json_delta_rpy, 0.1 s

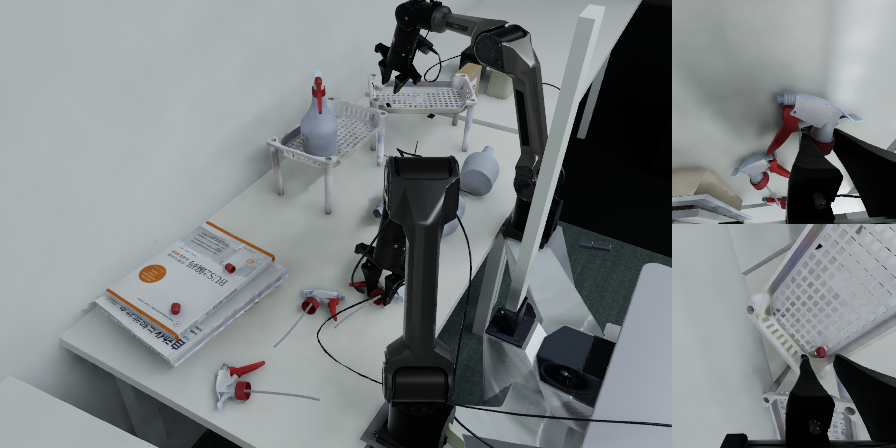R 441 -479 186, 29 -21 -93, -92 21 -34, 33. L 180 56 20, 4 25 -97, -98 19 1, 30. Camera -174 795 834, 41 -67 -62, -85 -52 0

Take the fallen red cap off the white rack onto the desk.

{"right": {"grip": 0.33}, "left": {"grip": 0.24}}
